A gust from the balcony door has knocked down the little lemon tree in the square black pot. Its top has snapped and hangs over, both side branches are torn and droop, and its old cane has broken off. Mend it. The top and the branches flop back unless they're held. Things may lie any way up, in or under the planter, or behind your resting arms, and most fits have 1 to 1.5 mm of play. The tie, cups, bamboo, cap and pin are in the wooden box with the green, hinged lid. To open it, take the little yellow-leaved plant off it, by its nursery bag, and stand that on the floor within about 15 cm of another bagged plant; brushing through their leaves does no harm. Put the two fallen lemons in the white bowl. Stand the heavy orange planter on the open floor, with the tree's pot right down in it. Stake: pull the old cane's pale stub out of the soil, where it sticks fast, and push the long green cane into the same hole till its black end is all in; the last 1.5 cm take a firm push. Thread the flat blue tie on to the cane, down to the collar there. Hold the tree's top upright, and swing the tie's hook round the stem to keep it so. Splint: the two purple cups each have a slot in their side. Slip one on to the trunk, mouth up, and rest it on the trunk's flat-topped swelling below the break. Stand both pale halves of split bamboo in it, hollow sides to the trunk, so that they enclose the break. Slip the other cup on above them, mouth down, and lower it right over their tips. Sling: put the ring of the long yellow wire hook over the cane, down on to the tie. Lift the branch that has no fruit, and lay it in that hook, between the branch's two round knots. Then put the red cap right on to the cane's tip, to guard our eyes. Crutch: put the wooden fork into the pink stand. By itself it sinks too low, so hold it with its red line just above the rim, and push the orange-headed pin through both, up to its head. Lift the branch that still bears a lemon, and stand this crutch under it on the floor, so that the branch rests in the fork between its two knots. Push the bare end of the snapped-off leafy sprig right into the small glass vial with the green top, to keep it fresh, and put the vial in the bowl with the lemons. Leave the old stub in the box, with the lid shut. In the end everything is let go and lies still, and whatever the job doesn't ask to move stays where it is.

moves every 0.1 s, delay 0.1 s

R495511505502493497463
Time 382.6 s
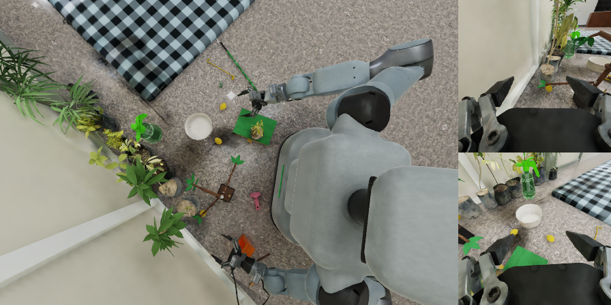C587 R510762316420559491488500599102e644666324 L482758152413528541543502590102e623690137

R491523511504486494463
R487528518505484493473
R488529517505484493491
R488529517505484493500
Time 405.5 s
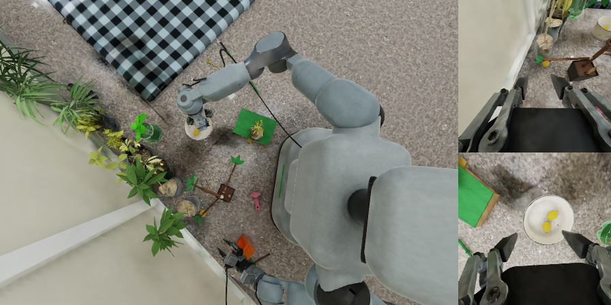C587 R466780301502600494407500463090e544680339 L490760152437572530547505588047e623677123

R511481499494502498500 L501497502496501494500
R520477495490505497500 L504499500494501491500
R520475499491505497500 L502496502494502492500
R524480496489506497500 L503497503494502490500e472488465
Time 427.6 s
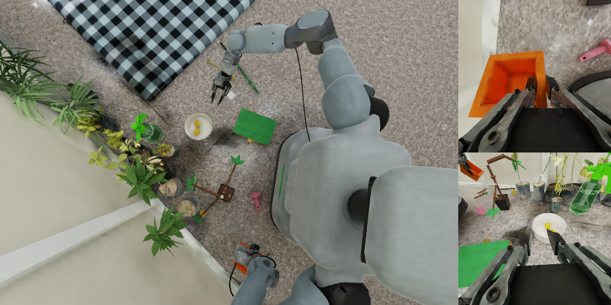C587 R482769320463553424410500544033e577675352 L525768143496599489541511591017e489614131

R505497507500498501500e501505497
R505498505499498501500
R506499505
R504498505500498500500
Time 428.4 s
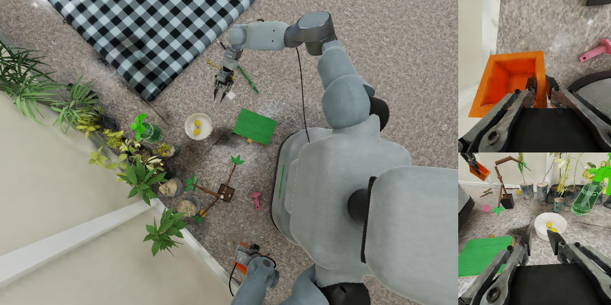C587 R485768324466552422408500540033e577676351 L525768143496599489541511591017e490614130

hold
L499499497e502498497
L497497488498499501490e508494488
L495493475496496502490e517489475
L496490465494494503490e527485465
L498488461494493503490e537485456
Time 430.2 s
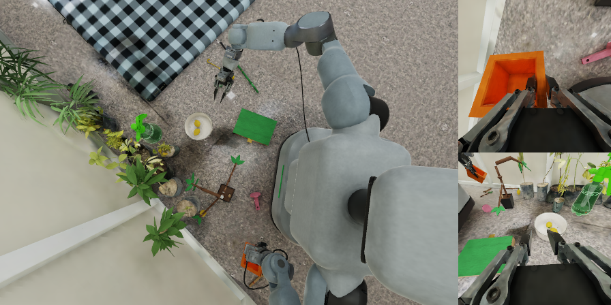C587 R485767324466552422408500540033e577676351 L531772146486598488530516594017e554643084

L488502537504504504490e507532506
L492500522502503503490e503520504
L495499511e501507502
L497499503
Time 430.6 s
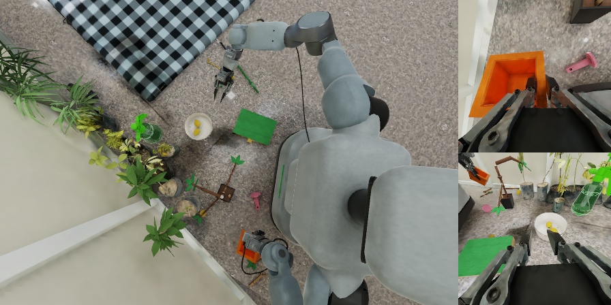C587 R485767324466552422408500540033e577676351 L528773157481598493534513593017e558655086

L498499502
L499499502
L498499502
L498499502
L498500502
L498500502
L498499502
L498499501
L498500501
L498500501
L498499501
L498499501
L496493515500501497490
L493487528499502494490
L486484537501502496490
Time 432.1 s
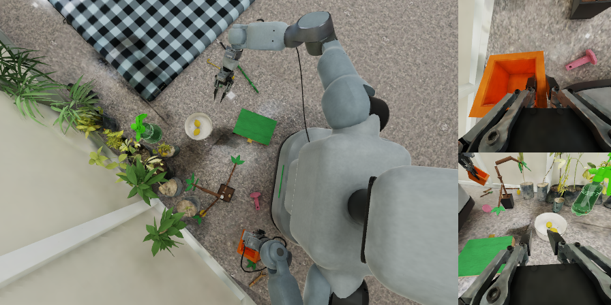C587 R485767324466552422408500540033e577676351 L529772160486599491536514592017e558659087

L483483536500502497490
L486483534499502496490e477540522
L486484535500502496490e463529521
L487486534500502497490
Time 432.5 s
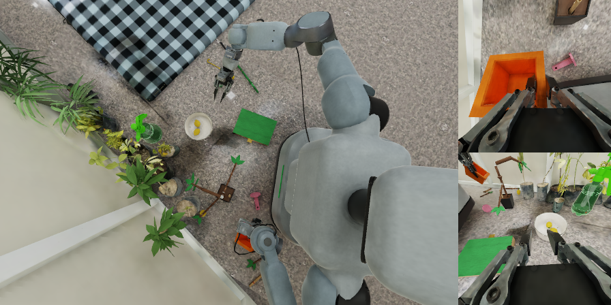C587 R485767324466552422408500540033e577676351 L526766173495599489539512591017e551674095

L488488536500502497490
L489488532498503498490e405477532
L488490532498503499490e418479539
L491493533499503499490
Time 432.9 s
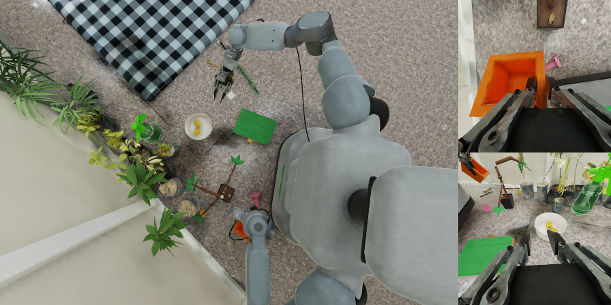C587 R485767324466552422408500540033e577676351 L525761187501599489540510591017e522673106

L494494531
L498496533499502500490e456491543
L500498535e459492548
L499499534
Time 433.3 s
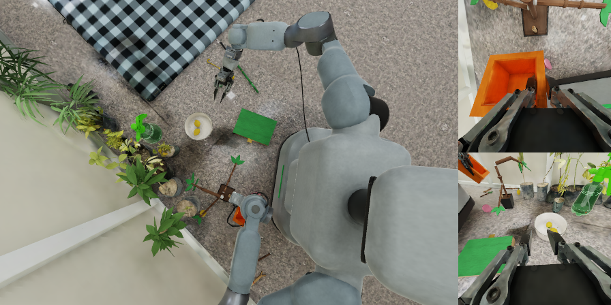C587 R485767324466552422408500540033e577676351 L525759200503599487542510590017e502670123

L500500533
L502500535e477497544
L501500535
L497500534501500502490
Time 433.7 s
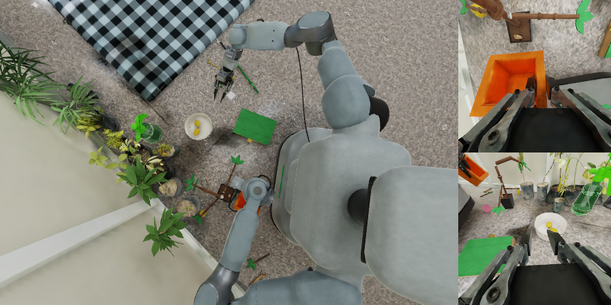C587 R485767324466552422408500540033e577676351 L526759214503599487543510590017e491670141

L496500536e484492542
L496499536501499502490e483487543
L488500534502499505490
L486501533501499506490
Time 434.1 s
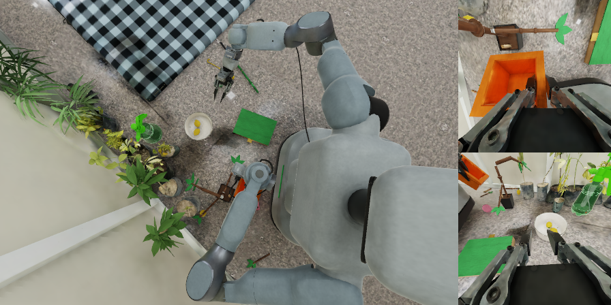C587 R485767324466552422408500540033e577676351 L525759227500599488542510590017e486668157

L486501533502498505490e491486536
L481500532503498506490e490481533
L472500528502498510490
L473501526502497509490
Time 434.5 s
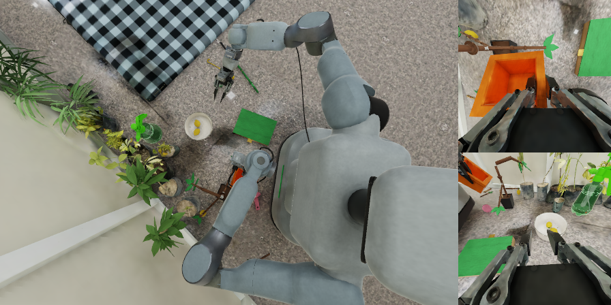C587 R485767324466552422408500540033e577676351 L519760239492599491539511592017e483664169

L474501524503497509490
L468501522503497510490e496486519
L469500520503497510490e496483520
L467500518503497511490
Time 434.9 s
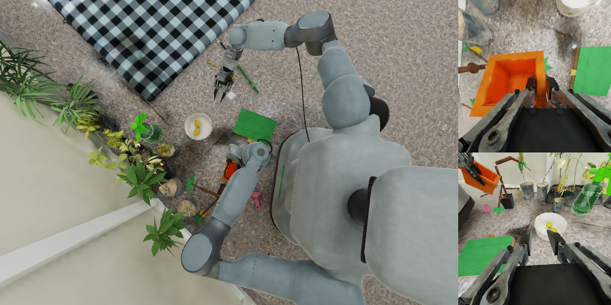C587 R485767324466552422408500540033e577676351 L508761248480598494533513594017e483662177

L465501518503497511490
L468501517503497510490
L467503517504497511490
L466505517504497511490
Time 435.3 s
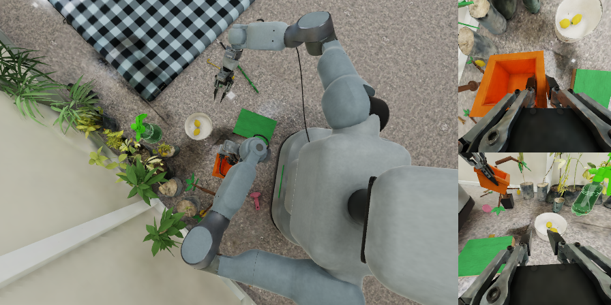C587 R485767324466552422408500540033e577676351 L496762254466594497526513596017e482660182

L470505515503497510490e502498514
L471511513503497510490
L469515513504497512490
L475515509503497509490
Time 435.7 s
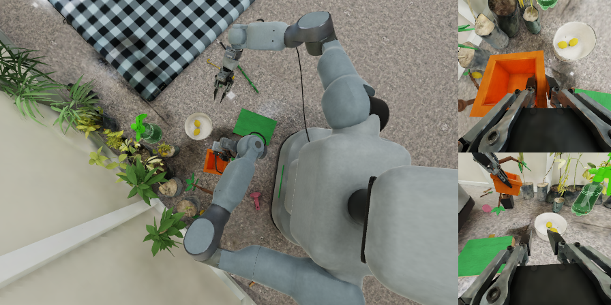C587 R485767324466552422408500540033e577676351 L483766259452588500520512597017e484663186

L481521506502497508490
L478524508503497510490
L484521505502497507490
L487523503502497506490
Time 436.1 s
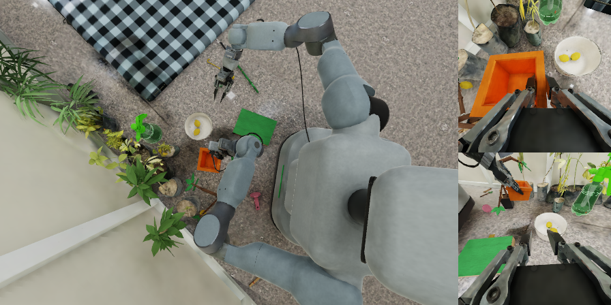C587 R485767324466552422408500540033e577676351 L475774261441581500515511598017e490676185

L484526505503497508490
L488522502502497505490
L491523500502498504490
L487521504503498506490
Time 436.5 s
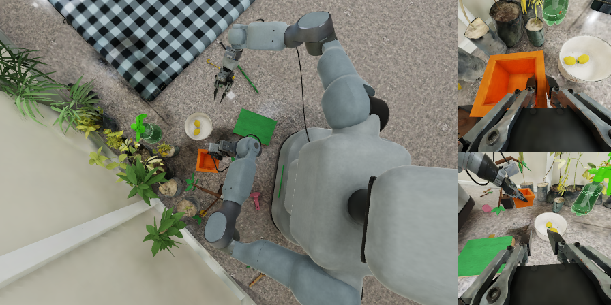C587 R485767324466552422408500540033e577676351 L470784261435576500511509599017e498687184

L488521502502498506490e528531496
L494513501501498503490
L494510501501498502490
L491509503502499504490
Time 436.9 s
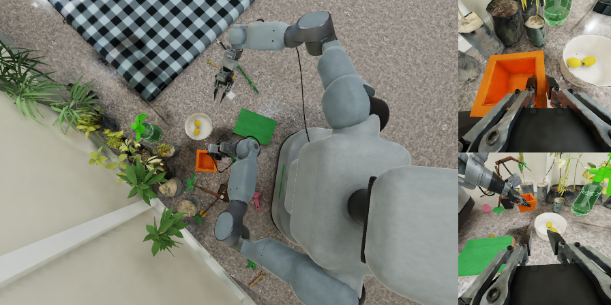C587 R485767324466552422408500540033e577676351 L467792261430572500508508599017e506697183

L493509504502500504490
L496508503
L495505504501499502490
L494503505e520515498
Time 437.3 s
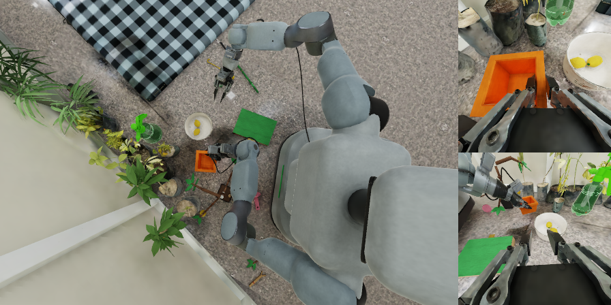C587 R485767324466552422408500540033e577676351 L465796261427569500507507599017e512702182

L496505504501499502490
L496505503
L497505502502499501490e517510499
L497500504
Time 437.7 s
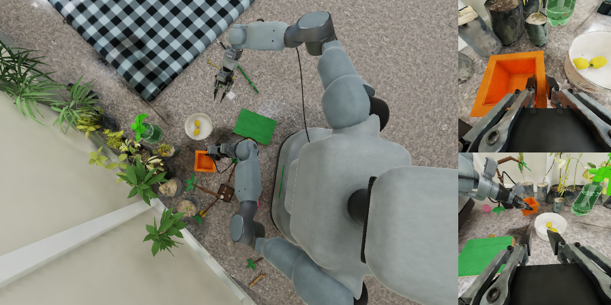C587 R485767324466552422408500540033e577676351 L464799261426567500506507600017e521708180

L497497504
L497496504
L496496504
L496496504
L496496504
L496496504
L496496504
L497497504
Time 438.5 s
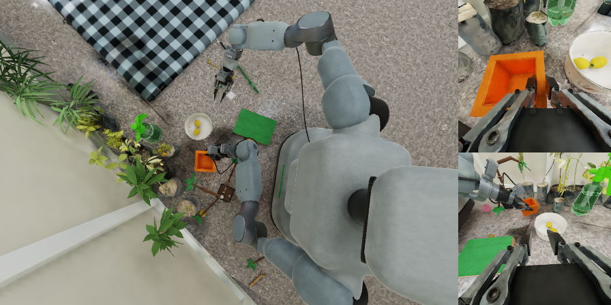C587 R485767324466552422408500540033e577676351 L464800261426567500506506600017e523709180

L498497503
L499497503
L499497503
L499497503
L499497503
L499498502
hold
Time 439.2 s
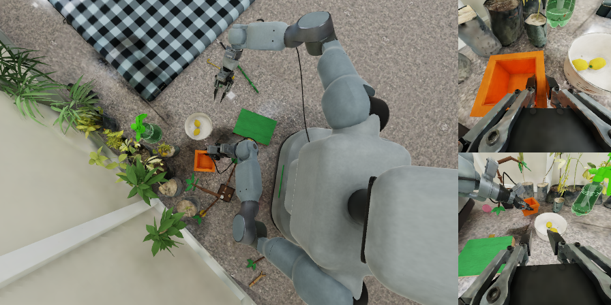C587 R485767324466552422408500540033e577676351 L464799261425567501506506600017e523709180

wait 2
L502506498498501500490
L504511495498503500490
L507515492498502499490
L505511492
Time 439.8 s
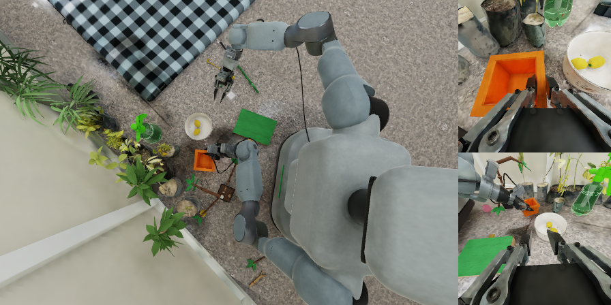C587 R485767324466552422408500540033e577676351 L464800261425566502508507599017e524710180

L503509494498501499490
L503509495
L504510494498501499490
L505511493498501500490
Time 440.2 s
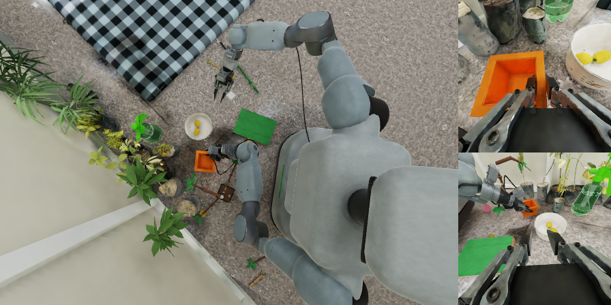C587 R485767324466552422408500540033e577676351 L465803260426567502510509599017e524710180

L504508494e508504498
L503508497e509505499
L502509497
L502507496499500499524
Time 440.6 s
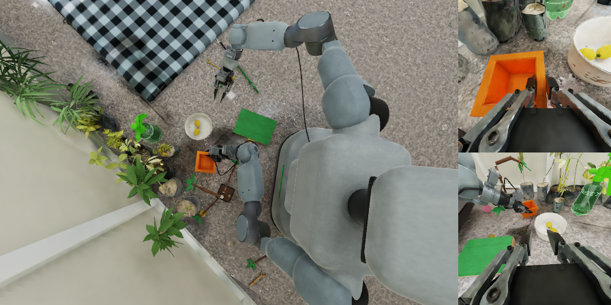C587 R485767324466552422408500540033e577676351 L465805259425567502511510599017e526711179

L502504498499500499524
L503504498499500499519
L504506496499499499505
L504507494
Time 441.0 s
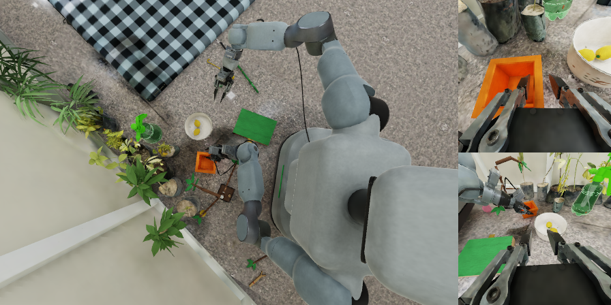C587 R485767324466552422408500540033e577676351 L464804260425566502511510599039e527711180

L507509494
L507509495e498499499
L506508495e496498500
L506508496e495498500
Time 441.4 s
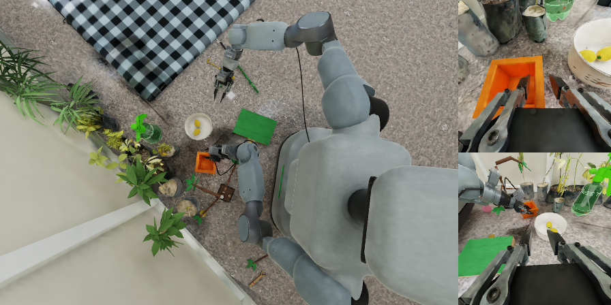C587 R485767324466552422408500540033e577676351 L464805260425566501510510599039e528712180

L504506496
L504507496
L506508495e498499499
L507509495e496498500
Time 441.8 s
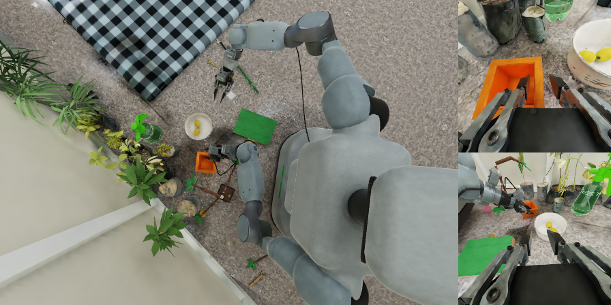C587 R485767324466552422408500540033e577676351 L464805260425566502511510599039e528712180

L504506496
L504506496
L506508495e498499499
L507509495e497498499
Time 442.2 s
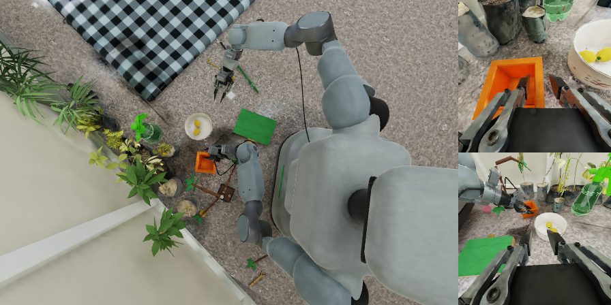C587 R485767324466552422408500540033e577676351 L464805260425566501511510599039e528712180

L505507496
L504506496
L506508495e498499499
L507508495e496498500
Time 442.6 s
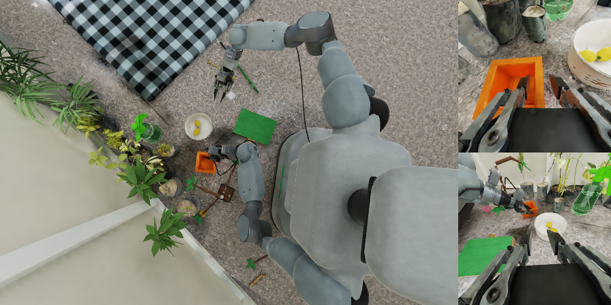C587 R485767324466552422408500540033e577676351 L464805260425566501511510599039e528712180

L505507496
L505507496
L506508495e499499499
L506508495e497499499
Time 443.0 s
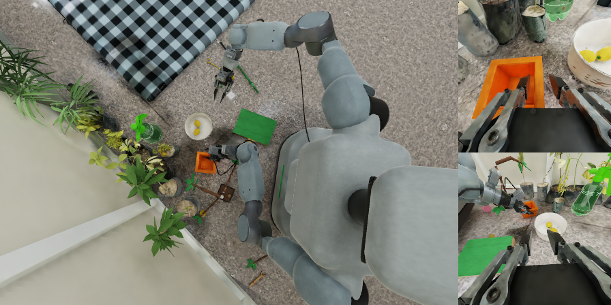C587 R485767324466552422408500540033e577676351 L464805260425566502511510599039e528712180

L505507496
L505507496
L506508495e498499499
L506508495e497499499
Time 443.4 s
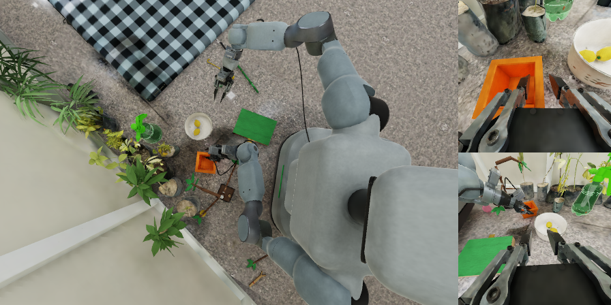C587 R485767324466552422408500540033e577676351 L464805260425566502511510599039e528712180

L504506496
L505507496
L506508495e498499499
L507509495e496498500
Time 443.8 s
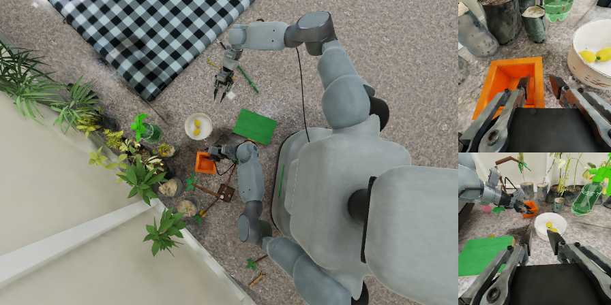C587 R485767324466552422408500540033e577676351 L464805260425566502511510599039e528712180

L504506496
L504506496
L506508495e498499499
L507509495e496498499
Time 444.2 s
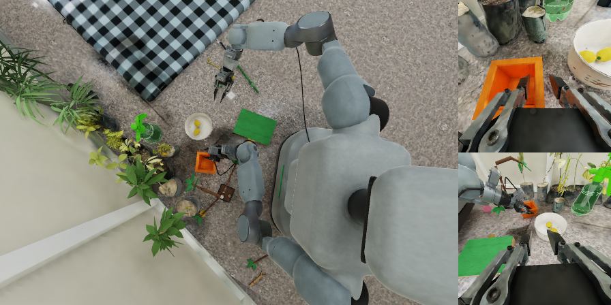C587 R485767324466552422408500540033e577676351 L464805260425566501511510599039e528712180

L505507496
L505507495
L506508495e498499499
L506508495e496498500
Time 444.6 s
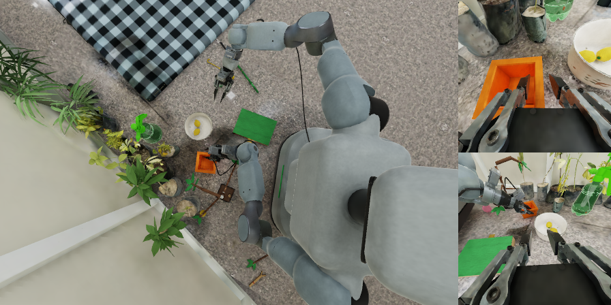C587 R485767324466552422408500540033e577676351 L464805260425566502511510599039e528712180

L504506496
L505507496
L506508495
L507509495e497498499
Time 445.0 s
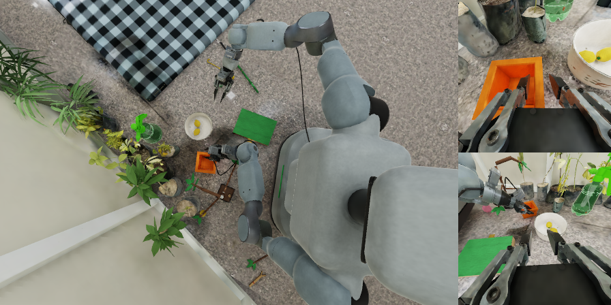C587 R485767324466552422408500540033e577676351 L464804260425566502511510599039e528712180

L506508495e495498500
L504506496
L505507496
L506508495e498499499
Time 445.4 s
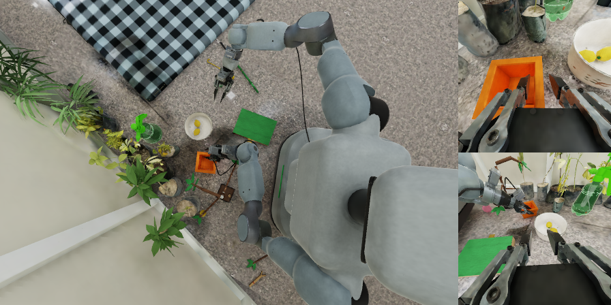C587 R485767324466552422408500540033e577676351 L464804260425566502511510599039e527712180

L507509495e496498500
L504506496
L504506496
L506508495e498499499
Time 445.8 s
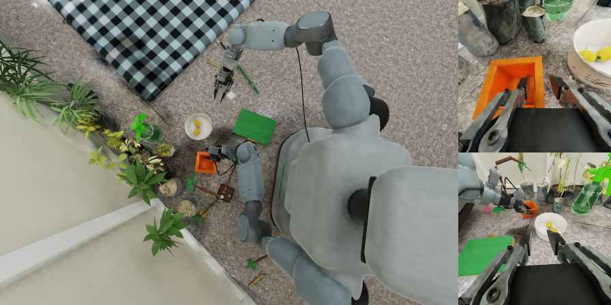C587 R485767324466552422408500540033e577676351 L464804260425566502511510599039e528712180

L507509495e496498500
L506508496
L504506496
L506508495e498499499
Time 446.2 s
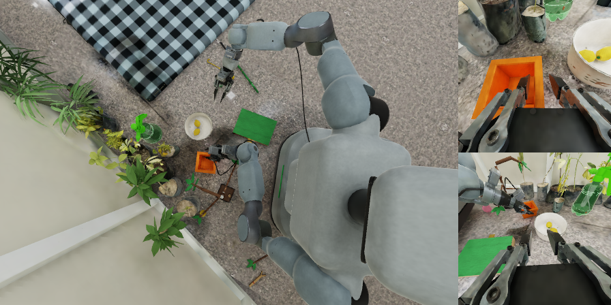C587 R485767324466552422408500540033e577676351 L464804260425566502511510599039e528712180

L507509495e496498500
L505507496
L504506495
L506508495e497499499
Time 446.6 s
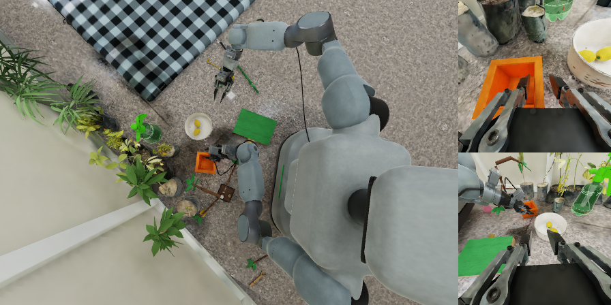C587 R485767324466552422408500540033e577676351 L464804260425566502511510599039e528712180

L506508495e496498500
L504506496
L505507495
L506508495e498499499
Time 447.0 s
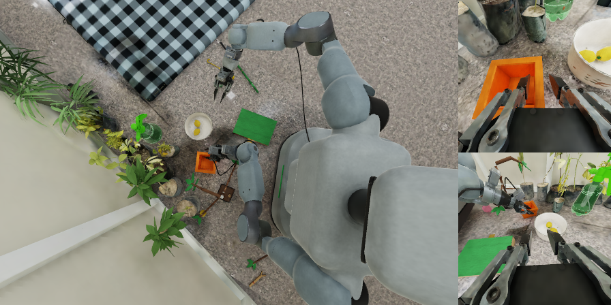C587 R485767324466552422408500540033e577676351 L464804260425566502511510599039e527712180

L507509496e497499499
L504506496
L505507496
L506508495e498499499
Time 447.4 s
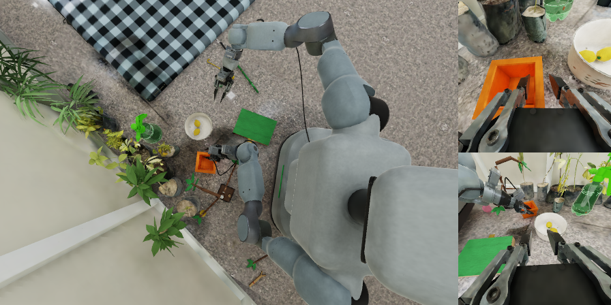C587 R485767324466552422408500540033e577676351 L464804260425566502511510599039e528712180

L507509495e496498500
L504506496
L505506496
L506508495e498499499
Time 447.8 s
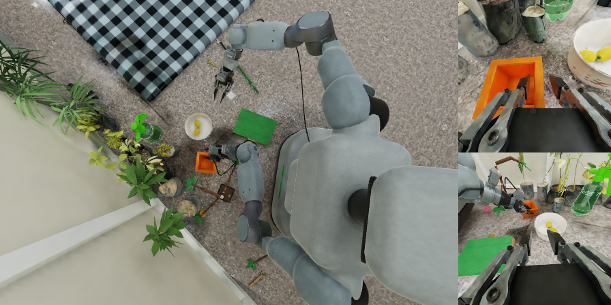C587 R485767324466552422408500540033e577676351 L464804260425566502511510599039e527712180

L507509495e496498500
L505506496
L505507496
L506508495
